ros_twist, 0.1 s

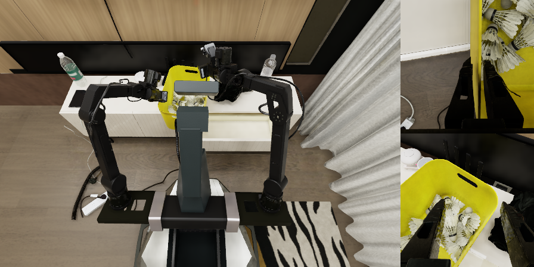R 493 -36 336, 82 40 -42, 44 -90 0, 59. L 431 182 180, 56 -13 -82, -14 -99 6, 13. Camera -198 -29 950, 48 1 -88, 2 -100 0

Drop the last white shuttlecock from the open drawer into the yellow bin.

right_twist: {linear: {x: 0.000, y: 0.000, z: 0.000}, angular: {x: 0.00, y: 0.00, z: 0.00}}
right_gripper: {position: 0.060}
left_twist: {linear: {x: -0.003, y: 0.006, z: 0.063}, angular: {x: 0.00, y: -0.03, z: 0.00}}
left_gripper: {position: 0.053}
